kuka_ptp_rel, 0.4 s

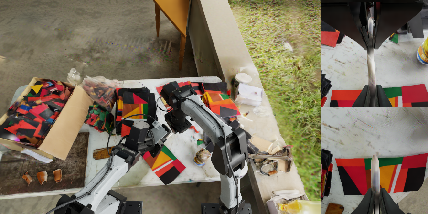R joints 34 114 109 -85 -4 86, 306 -11 155, -5 6 -100, -79 -62 1, 8. L joints -25 62 36 -15 22 17, 263 40 154, 50 -63 -60, -79 -62 0, 8. Camera -122 45 970, 56 1 -83, 2 -100 0

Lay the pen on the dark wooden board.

R: PTP_REL {A1 0.06, A2 0.02, A3 0.08, A4 0.45, A5 0.02, A6 0.10}
R: GRIP(4.9)
L: PTP_REL {A1 0.00, A2 0.00, A3 -0.22, A4 0.41, A5 0.04, A6 -0.10}
L: GRIP(1.5)
